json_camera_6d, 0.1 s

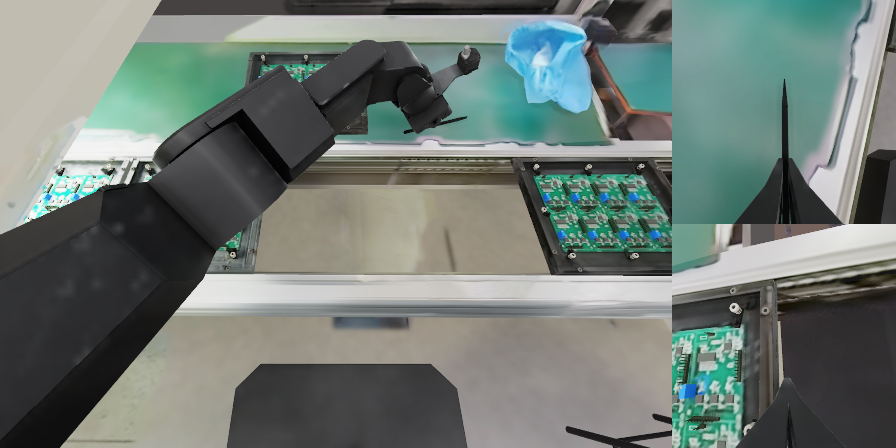R 611 -43 528, -12 -19 97, 98 13 15, 0. L 192 -200 584, 57 17 80, 31 86 -40, 4. Base. Camera 431, 0 -50 -86
{"right": {"position": [0.611, -0.043, 0.528], "rotation": [0.158, -0.972, -0.171, 0.980, 0.133, 0.151], "gripper": 0.000}, "left": {"position": [0.192, -0.200, 0.584], "rotation": [0.760, -0.479, -0.440, 0.311, 0.862, -0.401], "gripper": 0.004}, "base": [0.000, 0.000, 0.000]}

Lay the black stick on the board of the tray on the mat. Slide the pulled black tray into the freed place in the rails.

{"right": {"position": [0.590, -0.046, 0.530], "rotation": [0.160, -0.972, -0.173, 0.979, 0.133, 0.156], "gripper": 0.000}, "left": {"position": [0.198, -0.217, 0.556], "rotation": [0.728, -0.505, -0.463, 0.325, 0.849, -0.416], "gripper": 0.000}, "base": [0.000, 0.000, 0.000]}
